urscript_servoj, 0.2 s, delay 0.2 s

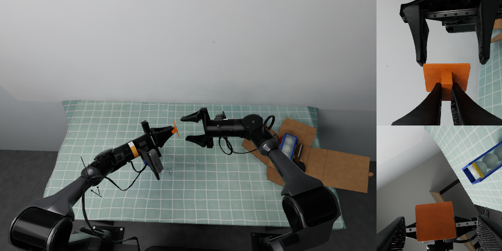R joints 18 98 -74 78 58 19, 345 7 274, 15 93 -35, -52 -22 -82, 70. L joints -11 86 -39 58 -54 19, 337 66 271, 56 -83 -4, -44 -25 -86, 9. Camera -7 -4 911, 50 1 -87, 3 -100 0
servoj([0.3199, 1.7082, -1.2932, 1.3628, 1.0100, 0.3240]) # right
rq_move(77) # right
servoj([-0.1938, 1.5074, -0.6881, 1.0108, -0.9444, 0.3266]) # left
rq_move(231) # left

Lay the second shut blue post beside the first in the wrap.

servoj([0.3501, 1.8946, -1.3953, 1.2993, 1.0147, 0.6005]) # right
rq_move(76) # right
servoj([-0.2403, 1.4592, -0.6746, 0.8938, -0.8017, 0.0990]) # left
rq_move(255) # left
